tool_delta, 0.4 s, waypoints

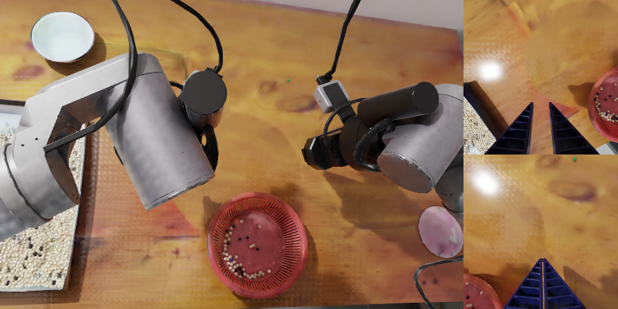R 281 614 236, -13 94 32, 92 -1 40, 4. L 23 566 188, 15 95 27, 88 0 -48, 24. Camera 699, 19 93 33, 98 -20 0

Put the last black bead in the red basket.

R409378469510495473496 L500500500500500500499
